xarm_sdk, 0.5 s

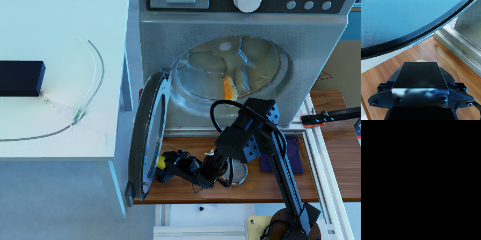R 202 260 25, 50 64 -59, 81 -59 5, 37. Camera -200 248 819, 56 -4 -83, -1 -100 4
arm.set_servo_cartesian([202.1, 260.2, 25.0, 175.4, -53.8, 57.8])
arm.set_gripper_position(615)

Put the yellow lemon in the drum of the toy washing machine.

arm.set_servo_cartesian([205.9, 226.4, 51.1, 182.6, -51.8, 44.4])
arm.set_gripper_position(0)
